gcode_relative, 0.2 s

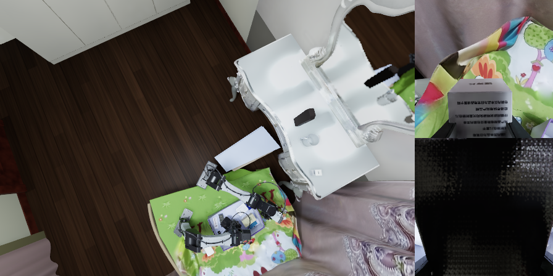R 312 -46 118, 3 1 -100, -21 -98 -1, 73. L 503 174 258, 84 -7 -54, -11 -99 -5, 33. Camera 1 203 1585, -8 16 -98, 89 45 0

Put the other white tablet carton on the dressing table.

T1 G91 G1 X-1.5 Y-0.5 Z-21.6 A0.0 B0.5 C0.1 S70.2
T2 G91 G1 X13.9 Y50.1 Z9.2 A-0.4 B-4.0 C5.9 S30.1
